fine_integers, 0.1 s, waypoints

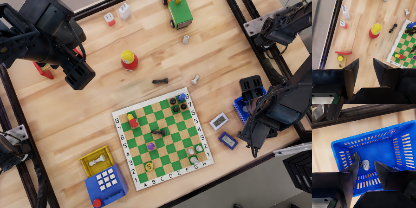R -193 -299 40, -5 -25 -97, -98 20 -1, 38. L 138 132 186, 9 -23 -97, -95 -31 -2, 33. Camera -115 16 704, 10 -5 -99, -42 -91 0
-19280,-29884,3956,18526,-22735,2523,3772,13754,13198,18586,24159,-17604,3232,3335

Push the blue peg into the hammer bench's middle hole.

-19250,-29918,6944,18484,-22764,2538,3804,13715,13146,18587,24068,-17478,3242,3350
